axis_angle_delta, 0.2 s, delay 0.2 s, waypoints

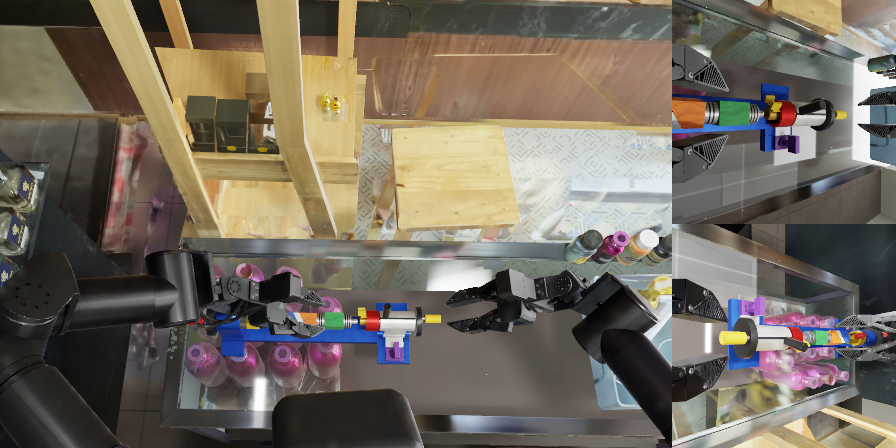R 363 -242 145, -1 71 -71, 100 2 0, 34. L 359 32 119, 2 -69 -72, -100 -2 -1, 45. Camera 52 12 1342, 39 -1 -92, 2 -100 2

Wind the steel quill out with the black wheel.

right position: 0.0 1.5 -1.5; rotation: 0.44 0.88 -0.19 0.5; gripper: 3.5
left position: 0.0 -1.0 -1.5; rotation: -0.76 -0.65 -0.02 0.3; gripper: 4.5
